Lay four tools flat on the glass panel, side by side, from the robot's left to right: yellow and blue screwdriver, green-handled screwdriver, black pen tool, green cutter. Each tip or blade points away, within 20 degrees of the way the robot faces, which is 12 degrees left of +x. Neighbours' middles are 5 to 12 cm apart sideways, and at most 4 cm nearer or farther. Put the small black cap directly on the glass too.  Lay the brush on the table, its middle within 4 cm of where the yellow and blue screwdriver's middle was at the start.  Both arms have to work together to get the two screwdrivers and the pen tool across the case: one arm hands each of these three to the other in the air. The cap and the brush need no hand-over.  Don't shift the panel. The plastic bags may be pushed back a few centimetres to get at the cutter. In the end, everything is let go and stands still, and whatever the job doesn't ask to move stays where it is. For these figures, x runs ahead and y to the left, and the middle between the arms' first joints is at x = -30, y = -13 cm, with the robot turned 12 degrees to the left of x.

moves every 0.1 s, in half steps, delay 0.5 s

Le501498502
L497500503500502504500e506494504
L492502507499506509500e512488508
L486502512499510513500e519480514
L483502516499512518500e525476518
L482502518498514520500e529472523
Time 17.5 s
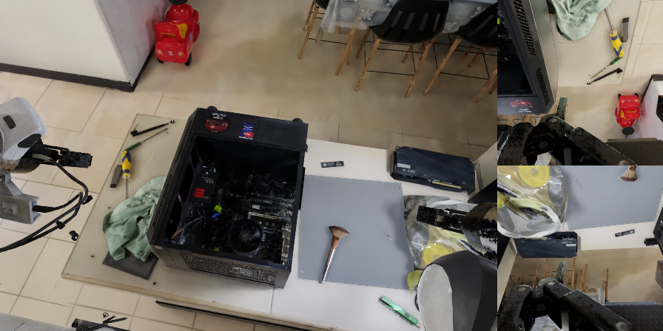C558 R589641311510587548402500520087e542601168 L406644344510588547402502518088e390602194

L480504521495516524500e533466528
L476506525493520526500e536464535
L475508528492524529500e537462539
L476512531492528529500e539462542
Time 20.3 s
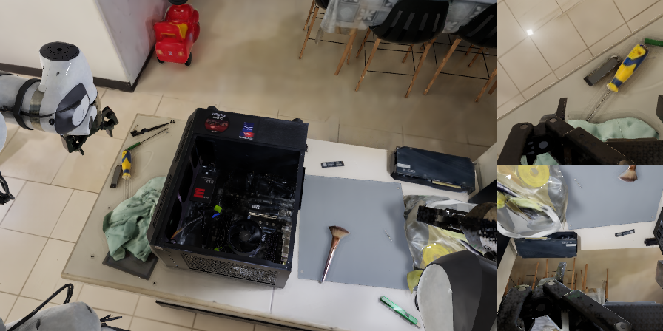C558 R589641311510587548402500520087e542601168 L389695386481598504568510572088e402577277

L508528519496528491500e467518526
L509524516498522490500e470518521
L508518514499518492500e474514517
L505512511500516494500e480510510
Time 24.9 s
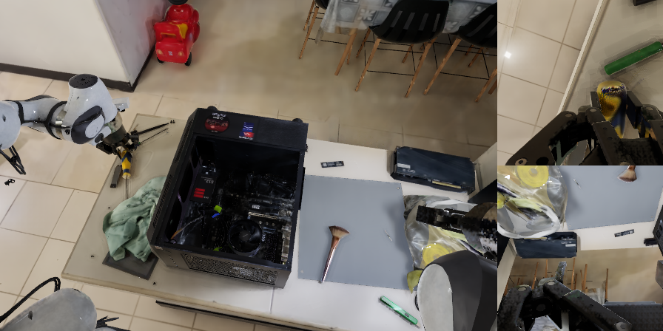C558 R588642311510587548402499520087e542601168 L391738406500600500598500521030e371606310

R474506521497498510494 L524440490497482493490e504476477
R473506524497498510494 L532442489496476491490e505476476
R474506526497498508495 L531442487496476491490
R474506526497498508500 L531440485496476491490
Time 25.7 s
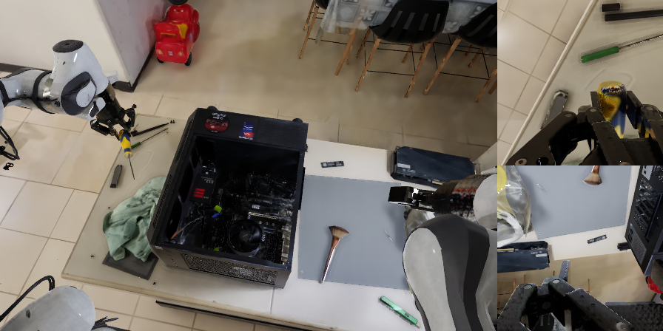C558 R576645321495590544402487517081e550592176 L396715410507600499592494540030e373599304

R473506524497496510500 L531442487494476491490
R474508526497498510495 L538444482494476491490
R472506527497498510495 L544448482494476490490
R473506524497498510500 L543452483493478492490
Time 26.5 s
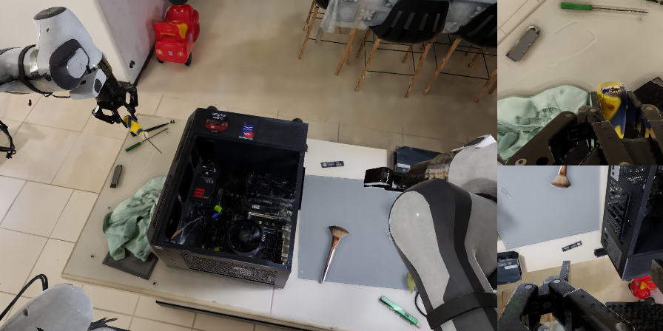C558 R564648330482590540404475514078e556585186 L410690405520598496570488570030e380588295

R460510536497496514495 L544484482487466488490
R460510536497496514495 L546486481485466489490
R460510536497496514494 L549488482485466489490
R460510536496496512500 L547490483485466489490
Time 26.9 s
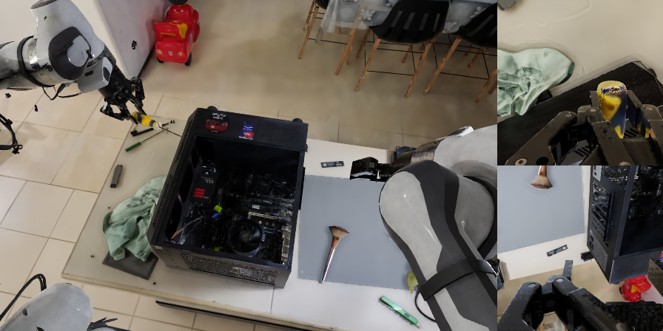C558 R557650336475589538406468513076e559581193 L420682402528596494552490585030e385585291

R460510536496496512500 L549494482483466490490
R460510536497496514500 L548494485483466490490
R463508537497496514500 L550494486483468490490
R461510537497496514500 L548494485483468490490
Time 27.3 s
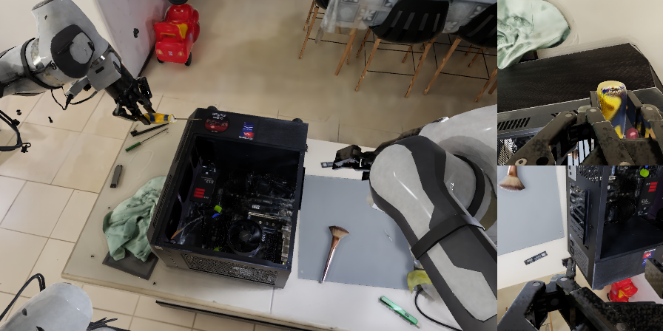C558 R549652343465587534409459512071e562577202 L430678398537593492528497596030e388583289

R459510536497498514495 L550496484481468490490
R460510536497498514495 L548496485479468491490
R462508535497496514495 L550494484479468491490
R460510534497496514500 L548494485479470491490
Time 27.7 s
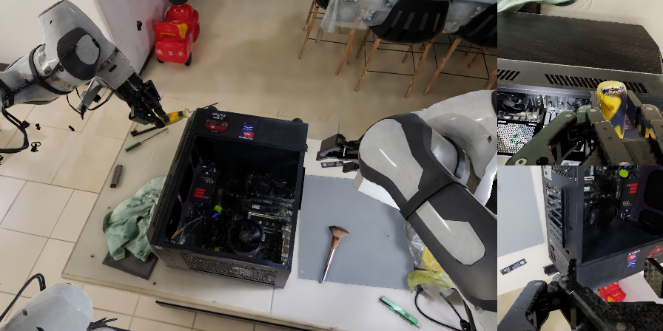C558 R541654349456584531413451510069e563575212 L439677395546588491504509600030e390582288

R460510536497496514500 L547494483479470491490
R460510536497496514500 L548494485477470490490
R460510536497496514500 L548496485477470490490
R462510535497496514500 L548496485475472491490
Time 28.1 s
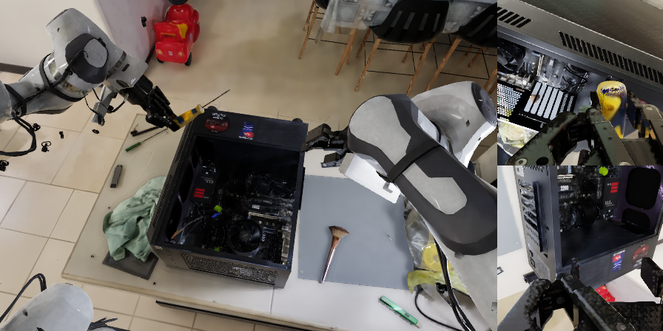C558 R532657356448580528418443510064e563574222 L449676391554583489481525595030e392581287

R460508536497496514494 L548496485475472493490
R461508537497496514494 L549494487475472493490
R461510537497496514494 L550494486475472491490
R460510536497496514500 L550494484473474492490
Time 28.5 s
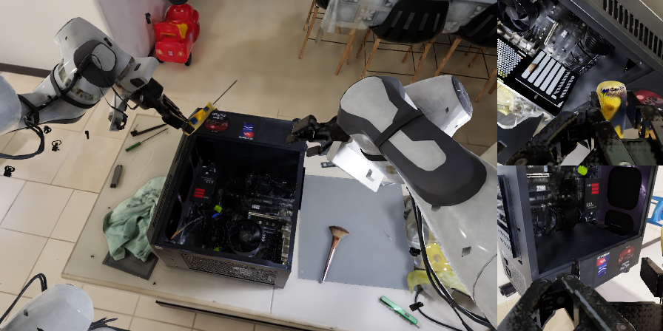C558 R524659363439576525424436510063e561574233 L459675388562577488464542583030e394580286

R460510536497496514500 L546496486473476492490
R460508536497496514500 L549494487473476492490
R462510535497498514500 L547496487473476492490
R465508531498498512500 L540496488475480493490
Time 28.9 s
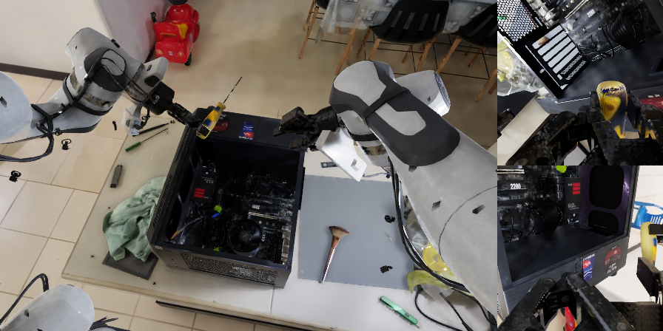C558 R516661370432570521430429509057e558575243 L469674384569571487452560564030e396580286

R477506522499498509500 L529496492483486494490
R482502518499498507494 L524498495485488495490
R484502515499498507494 L522498495486488497490
R484504515 L522498495488490498490
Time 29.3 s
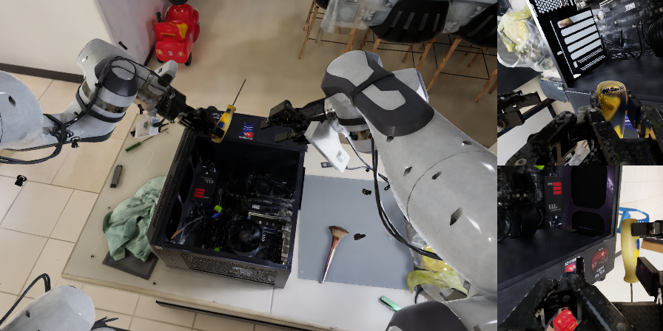C558 R508663377424563518437423509055e555578253 L479673381576563485446574540030e397580287

R486504514500500504500 L516498498490492497490
R489502511500500504500 L514500497492494497490
R492502507 L510500498495494498490
R493504509500498504500 L513498499493494499490
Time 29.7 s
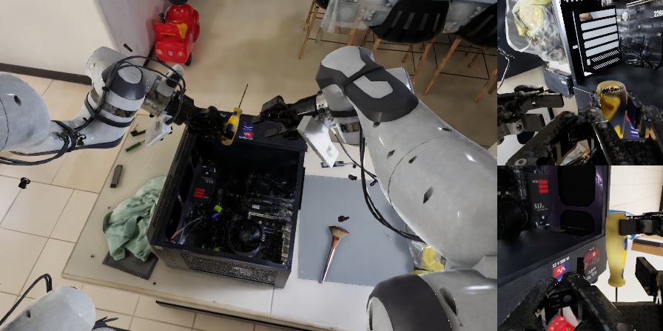C558 R503664381421559516442419510052e553580259 L485673379580558485446580524030e397581287

R489502511 L514498498490494497490
R493502509 L512498497495496498490
R496500506 L505498502e507498497
hold
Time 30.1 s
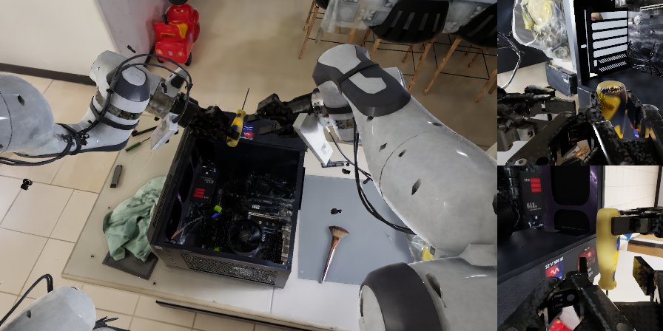C558 R500665383419557515444418510049e552581262 L488672378581556485446583515030e397581288

hold
hold
hold
hold
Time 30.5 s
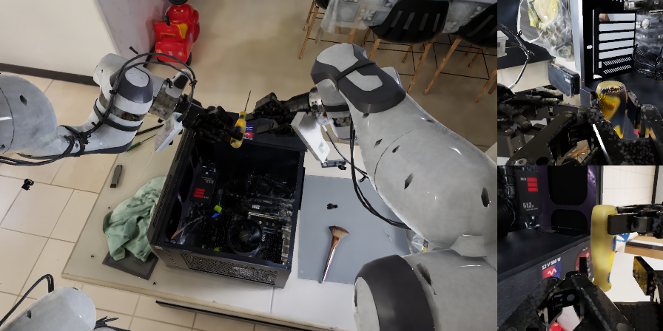C558 R498665384418555514445417509049e551582264 L490672377582554484447584510030e397581288

hold
hold
hold
hold
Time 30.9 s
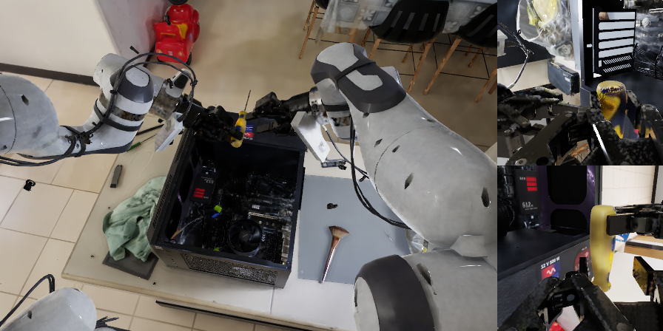C558 R498665384418555515445417509049e551582264 L490672377582554485446584510030e398581288

R492506501
R484512502
R476518503499500503500
R474518504
R478516505
R483510505
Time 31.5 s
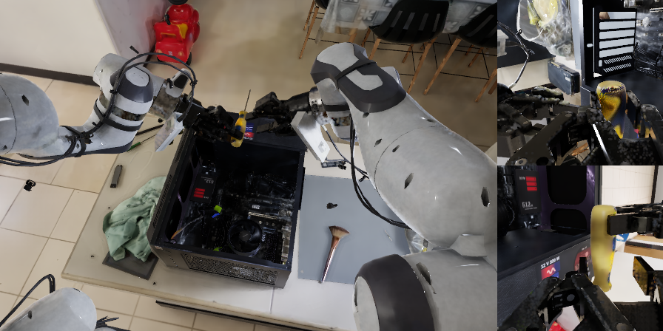C558 R498665384418555515446417510049e551583265 L490672377583554485447584510030e398581288

R486508503
R488508503
R488508503
R486508503
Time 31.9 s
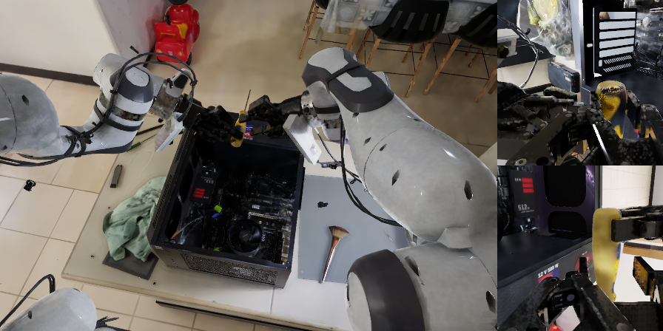C558 R494669385417554514447416510049e550584267 L490672377583554485447584510030e398581288

R490506502
R494504500
hold
R500500500502500499460
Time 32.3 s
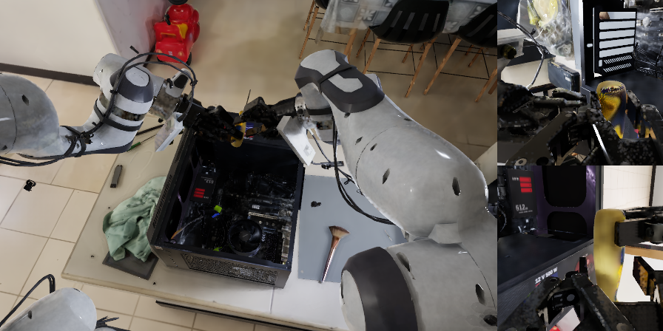C558 R491671386417554514447416510049e549585268 L490672377583554485447584510030e398581288

R500502500502500499460
R499502498500500500460
R499502498500500500462
R497498499500500500468
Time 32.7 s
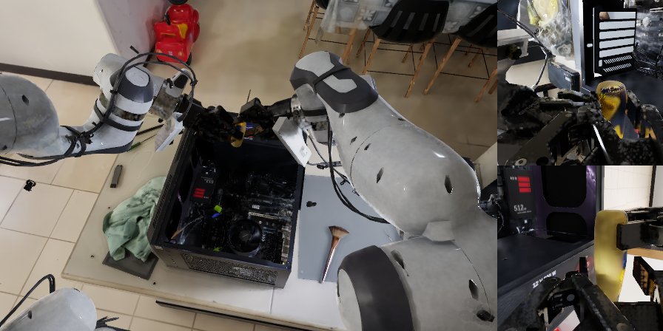C558 R489672386417554514447416510049e548585269 L490672377583554485447584510030e398581288

R497498499500500500468
R497498499500500500468
hold
L502502499500500500520
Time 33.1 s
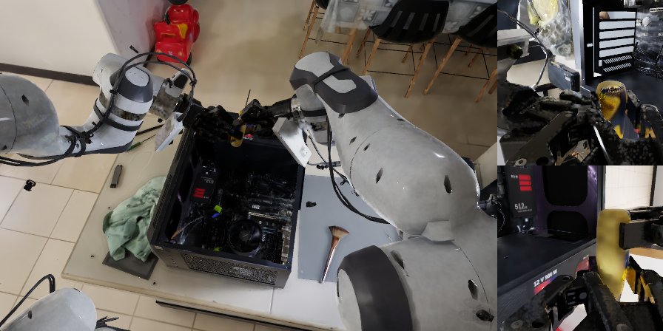C558 R489672386417555515446416510032e548585269 L490672377583554485446584510030e398581288

L502502499500500500520
R499500498 L502502499500500500520
R504502500 L498502501500498500513
R512502502 L492500501
R509496501 L489496500
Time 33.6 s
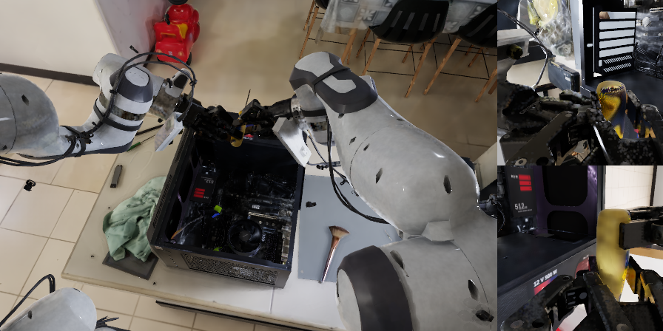C558 R489672386418555515446416510032e548585269 L490672377583554485447584510030e398581288

R524488497 L487482495501502502500
R543484493498500496490 L485472489502502506500
R557488492496500491490 L506480478504502509500
R557494492497498486490 L531494470503502514500
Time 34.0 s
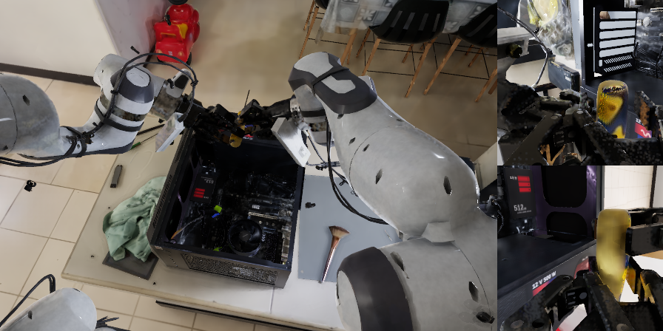C558 R489672386417555515446416510032e548585268 L490672377583554485447584510050e398581287

R555500493497498486490 L544506469503502514500
R558500494497500486490 L535504479505500511500
R561498495497500486490 L528504480504500509500
R558500494496500484490 L532506478505500511500
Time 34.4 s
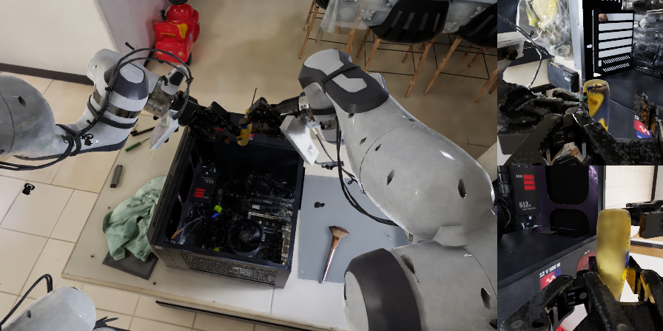C558 R495670386418556515445417510032e550584267 L488669376581557485445582511051e401579284

R558500494496500484490 L536504477505502513500
R558500494498500484490 L534504478505502511500
R558498494498498486490 L530506479505502511500
R558500494497498486490 L530506479505502511500
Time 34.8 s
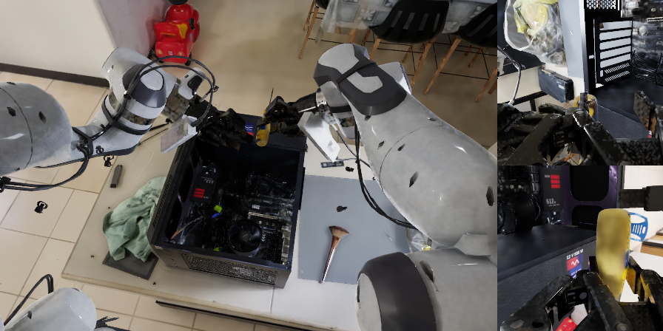C558 R507669384424564514437423512032e552582264 L496669370576564486438577515051e409577278

R561500495497500486490 L533504476503502514500
R559500496496500484490 L534504478503502514500
R558500494496500484490 L533504480505502511500
R559498496496500484490 L533504480505502511500
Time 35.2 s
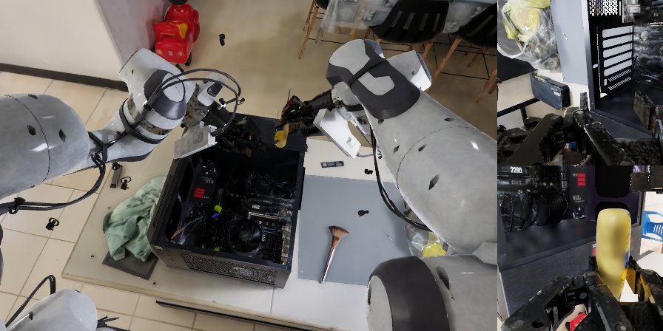C558 R519669383432572513429430513031e554581262 L503670365571570487433572518051e413576273

R561498495497500486490 L532504478505502511500
R558498494497500486490 L532504478503502512500
R559500496496500484490 L533502480503502512500
R559500496496500484490 L534504482505502511500
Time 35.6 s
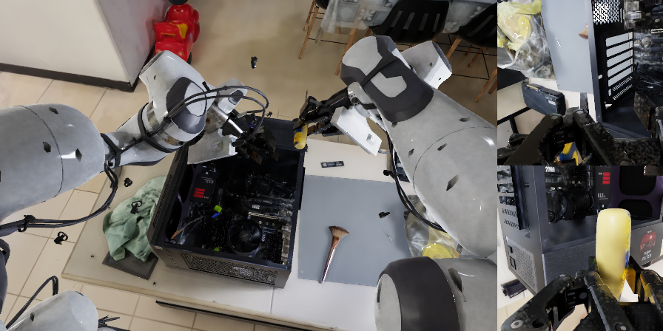C558 R531669382439579511423438514031e556581261 L511671360564576488427565522051e416576271

R559498496496500484490 L536502481505502511500
R561500495497500486490 L534506478503502512500
R561498495496500484490 L537504479503502514500
R559496496496500484490 L537506479505502513500
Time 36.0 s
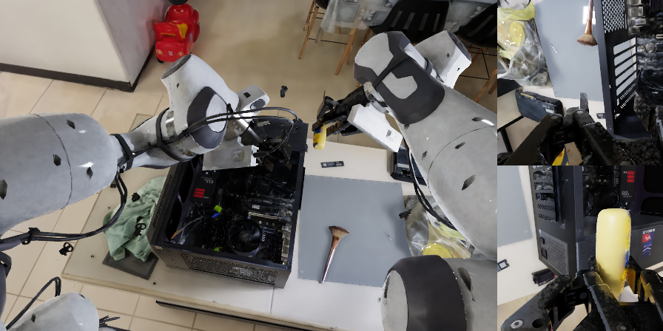C558 R543669381447585510417447515031e557581261 L518672355558581489423558525051e417576271

R559494497496500484490 L542510476505502513500
R559492497497500486490 L543516474504502516500
R559490497496500484490 L542520476504502516500
R559488496496498484490 L541522479504504516500
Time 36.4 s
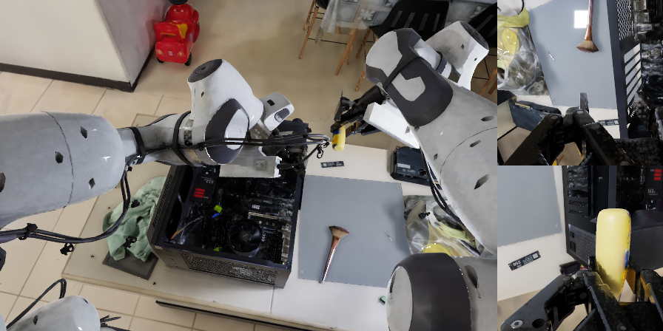C558 R555668380457590508412456516031e559581261 L525672350551586490419551528050e416577275

R555484497496500484490 L538526478504504516500
R558482498497500486490 L539528480505502517500
R557478496496500484490 L536534483505502517500
R555476497496500484490 L534536484504504516500
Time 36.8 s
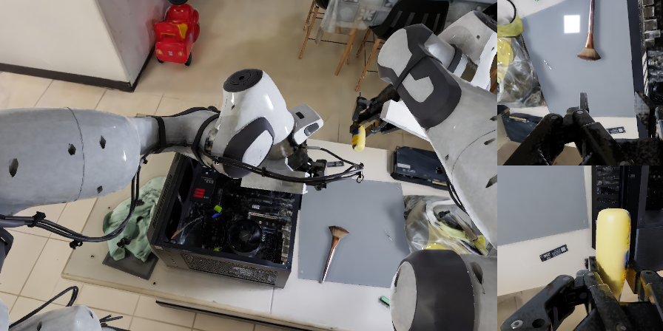C558 R567667379466594506408465517031e560581261 L534675344542591492415542531051e417579282

R558470498497500486490 L530536488503504514500
R561466497497500488490 L525534492505502513500
R554470495498500490490 L519526494505502511500
R550468497498500490490 L517524493504502509500
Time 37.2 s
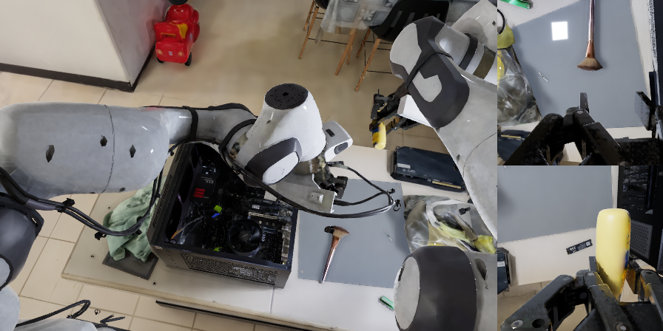C558 R578663378476597504405476517031e561581261 L543681338531595494412531535051e422583289

R555466497496500491490 L512526497502500510500
R564458498496500491490 L516528496502500510500
R545472499497498493490 L514518497503502507500
R540474499497500493490 L512518497503502507500
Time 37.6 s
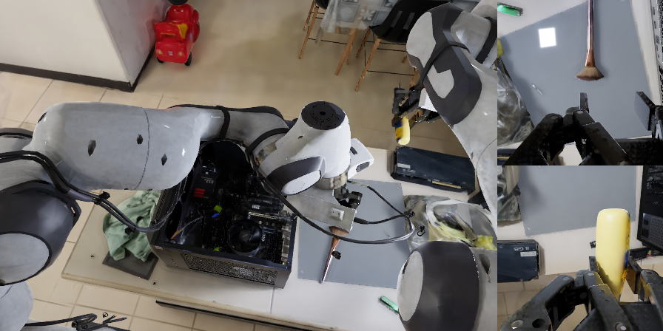C558 R590656377485599503403484518031e562581262 L549688335522597495410522538051e429588295

R550468497496500491490 L510522498504502509500
R563458496498500490490 L517528493504502509500
R544470497498500494490 L514522497503500507500
R532480500498500494490 L510520498503500507500
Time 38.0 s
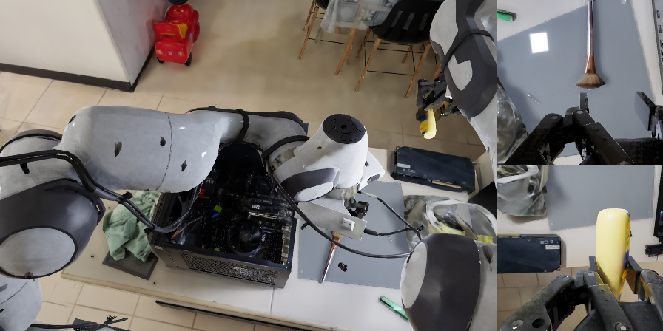C558 R601649376490600502402490518031e564582263 L552694332516599496410516540050e434592297

R532484500498500494490 L511520500504502509500
R532480500 L516524496501502508500
R525484498498500496490 L514518497501500508500
R518490501 L506510504
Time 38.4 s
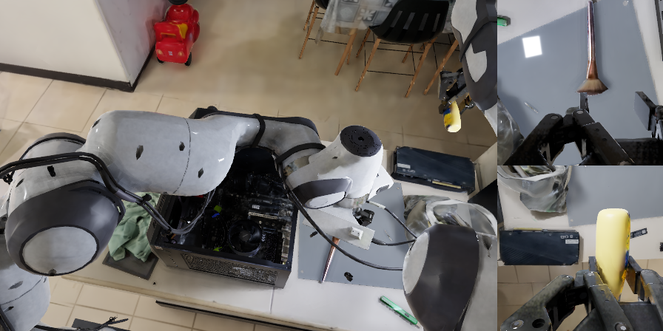C558 R610642375496600501402496518031e565583266 L554699330511599497410511542050e439596299

R509498501 L505508502
R506500500 L504510500503500503500
R504500500 L507514501502502506500
L508512499502502506500
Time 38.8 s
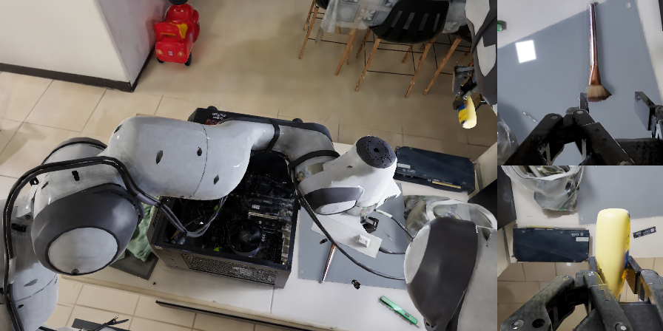C558 R616638375498600500402498518031e566585268 L557703329505600498410506543050e443599300

L509510501
L503508503502500504500
L502504504
L500500504
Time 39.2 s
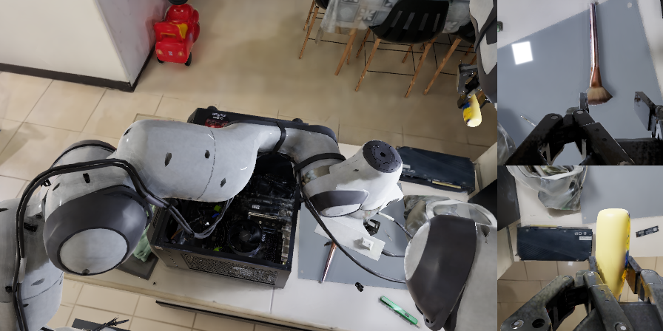C558 R617637375499600500402499518031e567585268 L558705328503600498410503544050e446601300

L500498504
L498498505
hold
hold
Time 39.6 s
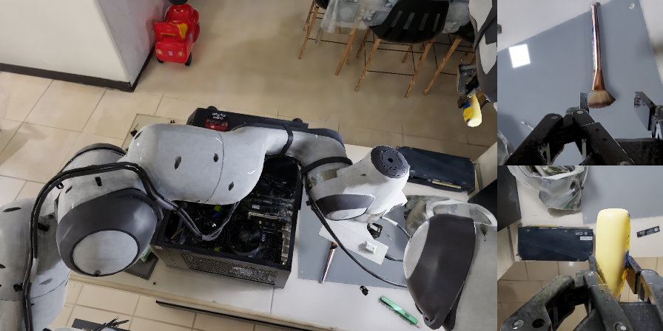C558 R618637375499600500402499518031e567585269 L559707327500600498410501544050e448603300

hold
hold
L499510498
L498520496502498499500
